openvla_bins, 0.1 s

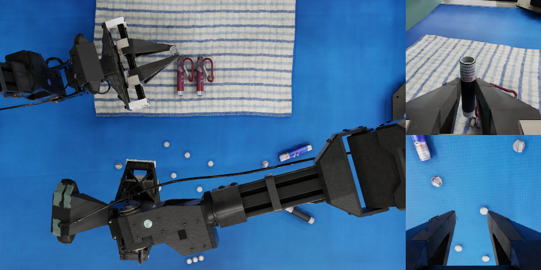R -109 113 791, -12 -3 99, 8 -100 -2, 27. L -55 -140 789, 96 -27 3, 27 96 1, 10. Camera 860, 1 0 -100

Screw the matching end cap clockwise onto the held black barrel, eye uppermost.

122 122 132 128 127 128 120 128 128 127 128 128 128 0
